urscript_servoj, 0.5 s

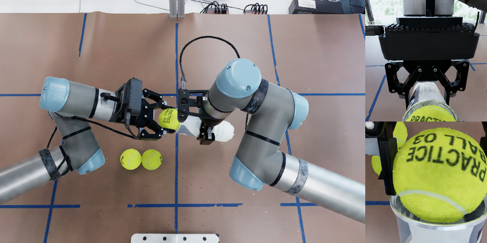R joints 33 -55 98 -83 115 -19, 428 -82 115, 0 18 -98, 100 -2 0, 74. L joints -35 -125 -77 -174 -123 -8, 429 2 176, -1 -84 -54, -100 2 0, 65. Camera 186 -20 807, 35 -1 -94, -2 -100 1
servoj([0.5678, -0.9526, 1.7170, -1.4490, 2.0073, -0.3259]) # right
rq_move(38) # right
servoj([-0.6046, -2.1880, -1.3414, -3.0368, -2.1425, -0.1409]) # left
rq_move(66) # left

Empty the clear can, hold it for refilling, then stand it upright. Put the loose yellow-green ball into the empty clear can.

rq_move(155) # right
servoj([-0.6033, -2.1914, -1.3371, -3.0390, -2.1409, -0.1404]) # left
rq_move(1) # left
